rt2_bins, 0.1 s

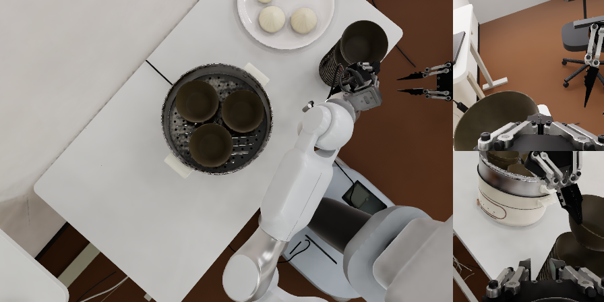R 307 -313 270, 63 51 -58, 74 -63 25, 27. L 392 -297 301, -5 -83 -56, -95 22 -24, 3. Camera 482 159 1201, 4 -5 -100, -73 -68 0

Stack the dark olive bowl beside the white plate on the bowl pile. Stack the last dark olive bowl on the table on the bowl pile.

0 128 128 128 128 128 128 177 129 128 114 128 128 129 255
